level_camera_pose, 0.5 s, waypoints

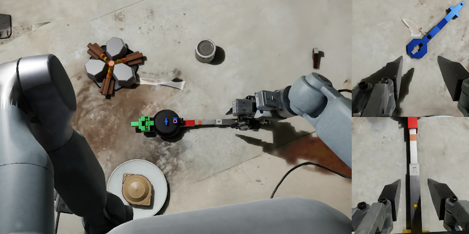R 154 1154 232, -53 85 -2, -4 0 100, 36. L -280 1152 40, -43 87 23, 23 -14 96, 43. Camera 1204, 0 98 20, 100 0 0
R538789308447585498496500600036 L430788260457587523523486596043

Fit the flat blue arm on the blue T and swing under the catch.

R538789308447585498496500600034 L429788260457587523523486596044
